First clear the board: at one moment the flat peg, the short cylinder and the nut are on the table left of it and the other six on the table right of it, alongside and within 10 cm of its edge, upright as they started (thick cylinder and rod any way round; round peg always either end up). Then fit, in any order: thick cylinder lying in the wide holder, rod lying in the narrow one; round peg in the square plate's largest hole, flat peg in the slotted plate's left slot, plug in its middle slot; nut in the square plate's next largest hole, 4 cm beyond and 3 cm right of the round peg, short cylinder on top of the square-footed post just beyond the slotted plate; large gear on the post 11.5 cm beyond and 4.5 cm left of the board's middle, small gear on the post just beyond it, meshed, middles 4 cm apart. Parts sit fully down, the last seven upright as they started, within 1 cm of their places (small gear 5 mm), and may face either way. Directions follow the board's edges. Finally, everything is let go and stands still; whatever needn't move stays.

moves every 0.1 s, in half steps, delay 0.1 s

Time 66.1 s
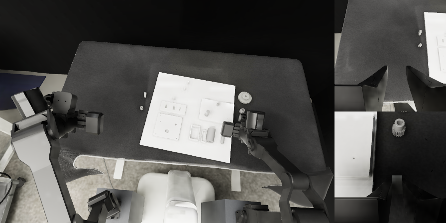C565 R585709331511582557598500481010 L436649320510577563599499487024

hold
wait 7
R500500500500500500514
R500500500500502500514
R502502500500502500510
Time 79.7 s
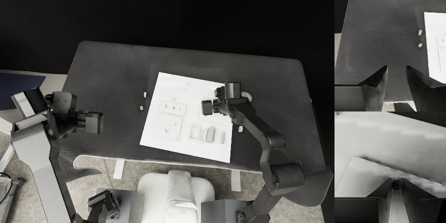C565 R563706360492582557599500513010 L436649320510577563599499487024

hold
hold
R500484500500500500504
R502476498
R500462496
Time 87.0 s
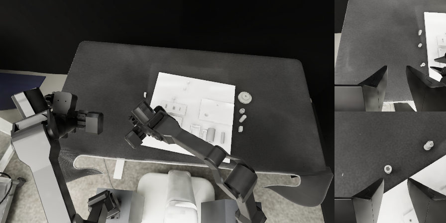C565 R480699330460584536569502572031 L436649320510577563599499487024

R629502485479540494500
R637504486475546492500
R637506486475550492500
R637504486473552491500
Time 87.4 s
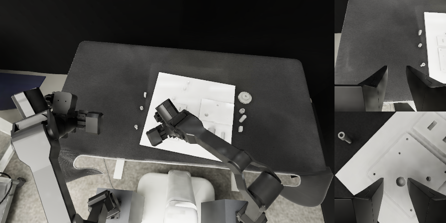C565 R506699327474591533587507549031 L436649320510577563599499487024

R635502485473552491500
R635504485475550490500
R635502485475550492500
R635502485477546492500
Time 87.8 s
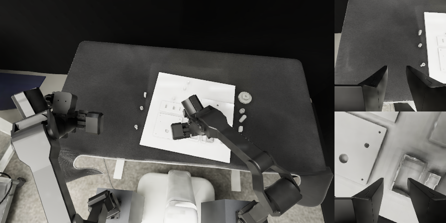C565 R533699324490597522599506514031 L436649320510577563599499487024

R633502485479542494500
R613502485483532496500
R595500487487524495500
R563500492492514497500
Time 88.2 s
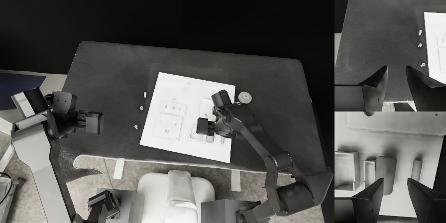C565 R557700321499599511599502486031 L436649320510577563599499487024

R544502496496508498500
R520500498
R508500497
hold
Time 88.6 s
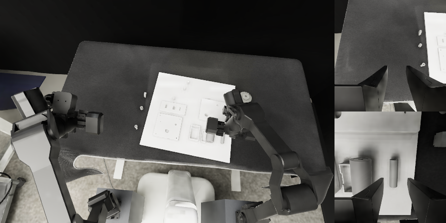C565 R565700319501600507598501481031 L436649320510577563599499487024

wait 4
R500516500500502500500
R498532500500504502500
R498540498
R498540500
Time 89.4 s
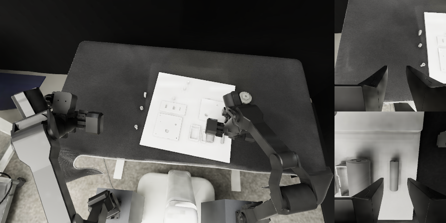C565 R565703320501600508598501480031 L436649320510577563599499487024

R500530500
R500520500
R498510500500500500477
R500506498498500498477
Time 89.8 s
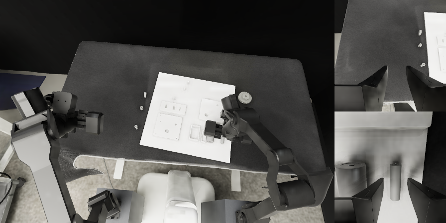C565 R565708320500600508598501480024 L436649320510577563599499487024

R500502498500500500490
hold
hold
hold
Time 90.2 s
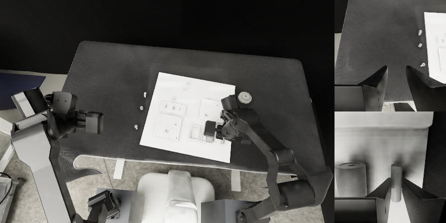C565 R565709320500600508598501480012 L436649320510577563599499487024

R502482498498500500504
R504462496
R516464498
R524478496
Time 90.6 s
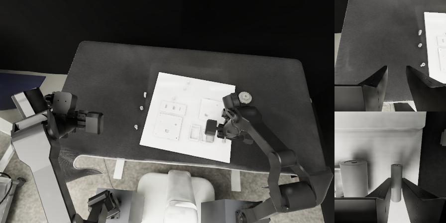C565 R565704319501600508598501479012 L436649320510577563599499487024

R518492496
R504498498
hold
hold
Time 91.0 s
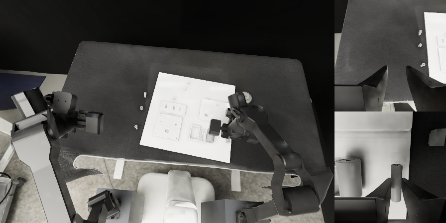C565 R568702319500600508598501480012 L436649320510577563599499487024

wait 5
R518506496
R537512492
R555520489498500498500
R559528488
R541528492
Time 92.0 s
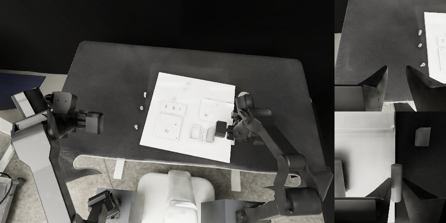C565 R576705317501600507598501480012 L436649320510577563599499487024

R526524495
R510518501
R506514501
R502508500
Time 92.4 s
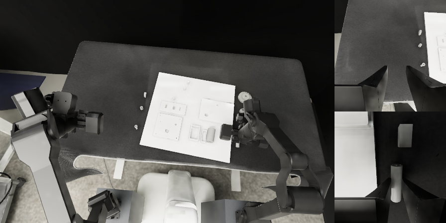C565 R581710316501600507598501480012 L436649320510577563599499487024

hold
hold
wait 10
R500500500498500500515
R500500500498500500515
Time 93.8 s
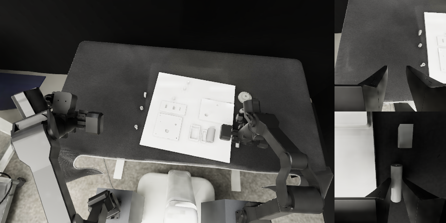C565 R581710316501600507598501480014 L436649320510577563599499487024

R498500500500500500510
hold
hold
hold
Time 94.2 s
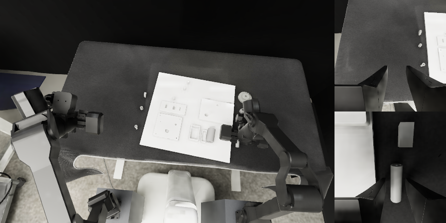C565 R581711316501600506598501480026 L436649320510577563599499487024

hold
R498482500
R498466498
R478452504500500500522
R458450506500502500522
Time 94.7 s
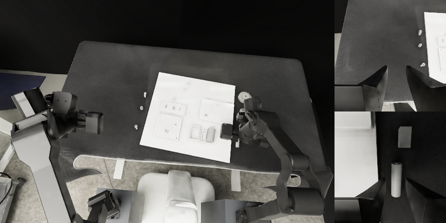C565 R580706316501600506598501480032 L436649320510577563599499487024

R421458516502504502510
R396470520
R396482520502502502500
R409484519502504500500
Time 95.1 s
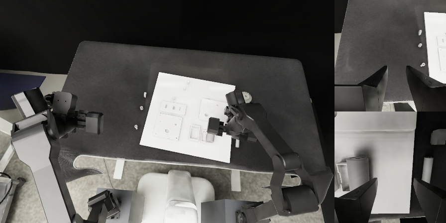C565 R563699319500600507598501479048 L436649320510577563599499487024

R439488514
R459490508
R484498504
R496500502
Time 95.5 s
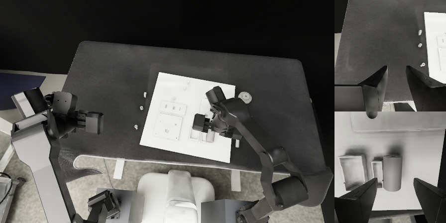C565 R552697321501600507598501478048 L436649320510577563599499487024

hold
hold
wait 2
R500516500
R500532500500502500500
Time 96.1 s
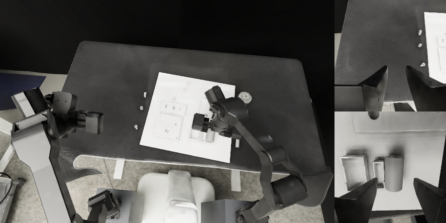C565 R551697322501600507597501478048 L436649320510577563599499487024

R500542498
R498540500
R500530500
R500522500
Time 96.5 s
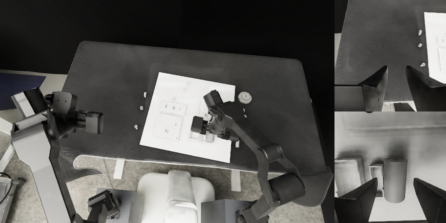C565 R551705322501600507597501477048 L436649320510577563599499487024

R500510498500500500475
R500504500500502500475
R500502498500500500489
R500502500500500500495
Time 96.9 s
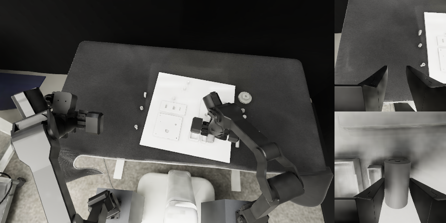C565 R551706322501600507597501476029 L436649320510577563599499487024

R502502498500500500495
R500500500500500500495
R502482498500500500505
R506462497
R516466496
R526478495
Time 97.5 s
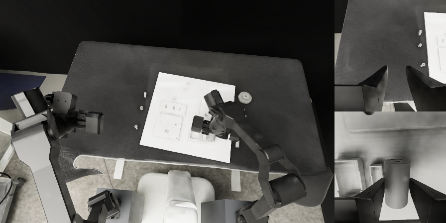C565 R552702321501600508597501476029 L436649320510577563599499487024

R518492494
R506496497
hold
hold
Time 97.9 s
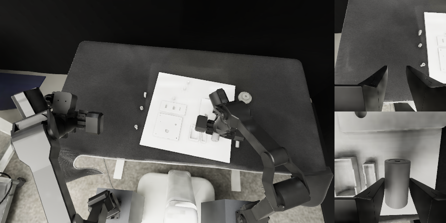C565 R555700321501600508597501476029 L436649320510577563599499487024

hold
R520502496
R541504490498498500500
R577506482498496500500
R600506478
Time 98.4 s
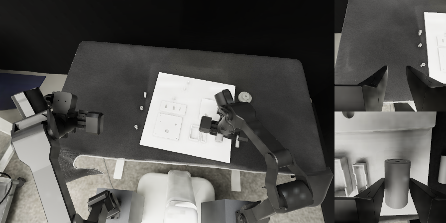C565 R561700320501600507597501476029 L436649320510577563599499487024

R614508477498496498500
R618508476498494498500
R604514480
R587520483
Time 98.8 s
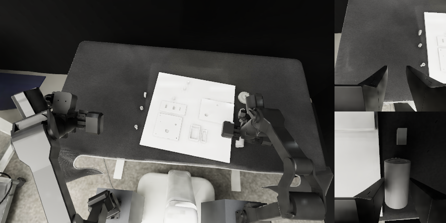C565 R583702315501600506598500480029 L436649320510577563599499487024

R553526489
R530528495
R510524497
R504518500
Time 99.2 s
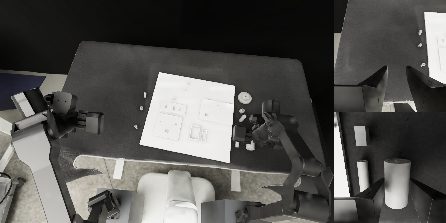C565 R593706313501600507598501480029 L436649320510577563599499487024

R500510498
R500506498
hold
hold
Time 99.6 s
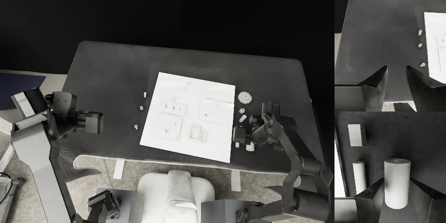C565 R593708313501600507598501480029 L436649320510577563599499487024

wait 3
R500500500498498500516
R498500500500498500516
R500500500500500500509
hold
hold
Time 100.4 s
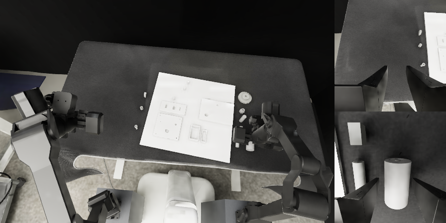C565 R593708313501600506598501481044 L436649320510577563599499487024

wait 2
R500484500
R500468500
R490462499
R480464502
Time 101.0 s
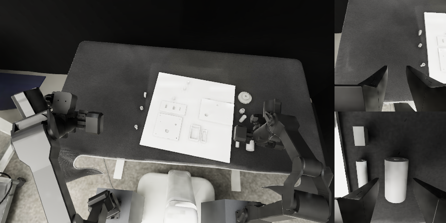C565 R593704313501600507598501481044 L436649320510577563599499487024

R455478511
R437496514502500500500
R445502511502500500486
R465504508502502500486
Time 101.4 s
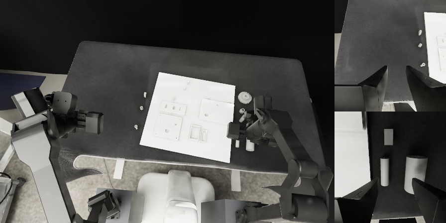C565 R583701315500600507598501480039 L436649320510577563599499487024

R484500504
R494500501500500500505
hold
hold
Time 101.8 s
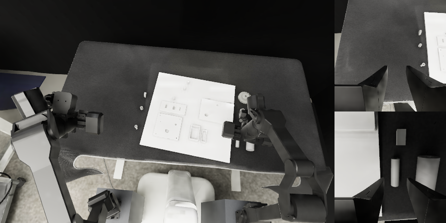C565 R580701316501600508598501480030 L436649320510577563599499487024

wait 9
R502518500
R502534502
R502542502
R500540502
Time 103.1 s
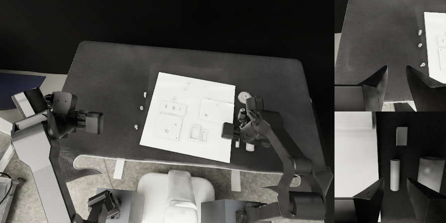C565 R581705316501600508598501480030 L436649320510577563599499487024

R500528502
R500518500
R502508500500500500478
R500504500498500500478
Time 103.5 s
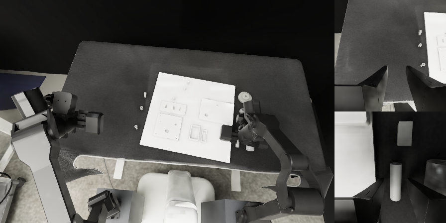C565 R581711316501600508598501480024 L436649320510577563599499487024

R500500500500500500490
hold
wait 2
R500480502500500500504
R498460500
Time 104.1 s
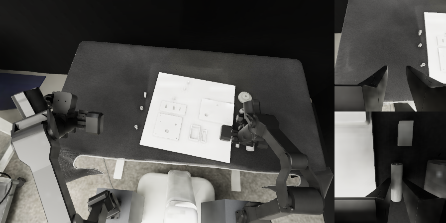C565 R581710316500600508598501480012 L436649320510577563599499487024

R484462504
R476476504
R482488506
R494496501
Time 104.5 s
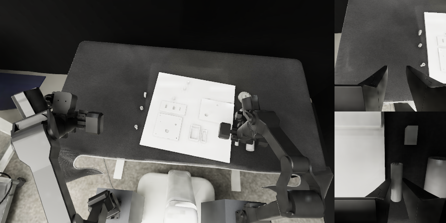C565 R577705316500600507598501480012 L436649320510577563599499487024

hold
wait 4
R480498502
R463496508
R431496511
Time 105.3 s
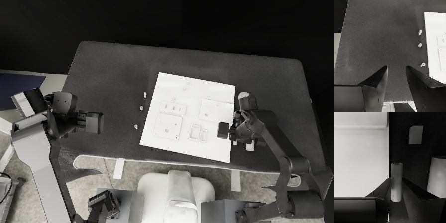C565 R575704317501600508598501481012 L436649320510577563599499487024

R409494513
R395494514
R395494516498502502500
R411498515
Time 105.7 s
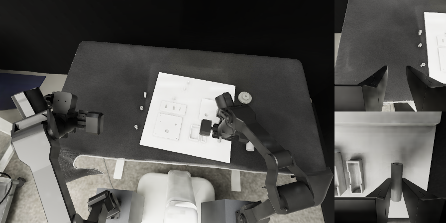C565 R557703319501600507598501481012 L436649320510577563599499487024

R431502509
R458510506
R476512504
R492512503
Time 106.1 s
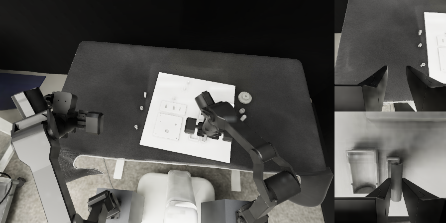C565 R545704321500600506598501480012 L436649320510577563599499487024

R498510500
R500508500
R500508500
R500506500
